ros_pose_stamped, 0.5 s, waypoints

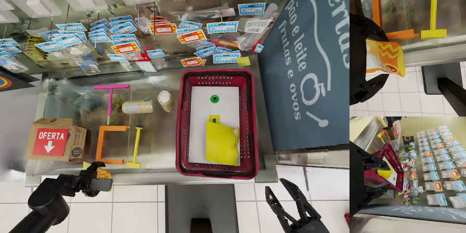R 216 -240 263, 89 45 -13, 44 -89 -6, 47. L 215 475 5, -1 6 -100, -99 12 2, 103. Camera 296 -6 882, 24 12 -96, -1 -99 -13
right_pose: {position: {x: 0.2157, y: -0.2401, z: 0.2631}, orientation: {x: -0.735, y: -0.151, z: -0.638, w: 0.174}}
right_gripper: {position: 0.0469}
left_pose: {position: {x: 0.2147, y: 0.4752, z: 0.0047}, orientation: {x: -0.662, y: 0.749, z: 0.025, w: 0.017}}
left_gripper: {position: 0.1030}

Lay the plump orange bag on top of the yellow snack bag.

right_pose: {position: {x: 0.2155, y: -0.2399, z: 0.2630}, orientation: {x: -0.735, y: -0.151, z: -0.637, w: 0.174}}
right_gripper: {position: 0.0475}
left_pose: {position: {x: 0.2187, y: 0.4745, z: 0.0051}, orientation: {x: -0.662, y: 0.749, z: 0.021, w: 0.020}}
